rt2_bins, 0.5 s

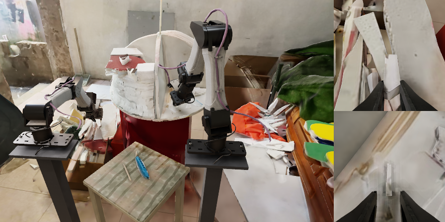R 370 -163 586, 50 28 -82, 57 -82 6, 26. L 621 365 326, 70 9 -71, 12 -99 -1, 17. Camera -647 -187 1158, 85 6 -52, 7 -100 0

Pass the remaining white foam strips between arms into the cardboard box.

0 129 129 118 128 127 128 180 128 128 128 128 128 128 255
